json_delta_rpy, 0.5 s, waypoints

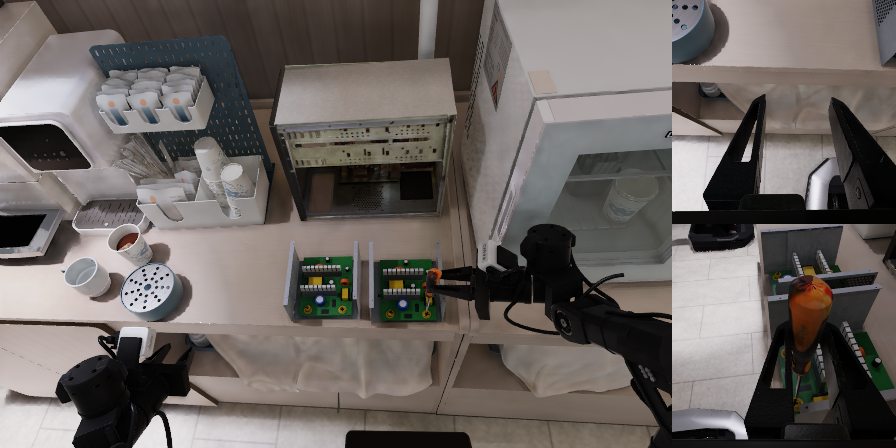R 343 -79 164, 17 96 -22, 98 -18 0, 20. L 224 358 168, 82 -2 -58, -3 -100 0, 38. Camera 0 6 845, 56 12 -82, 4 -99 -12

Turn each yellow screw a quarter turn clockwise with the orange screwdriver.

{"right": {"position": {"x": -2.0, "y": -0.9, "z": -7.6}, "rotation": {"roll": 0.0, "pitch": 0.1, "yaw": 0.1}, "grip": 0.00}, "left": {"position": {"x": 0.1, "y": 0.1, "z": -0.2}, "rotation": {"roll": 0.0, "pitch": 0.1, "yaw": 0.0}, "grip": 0.38}}
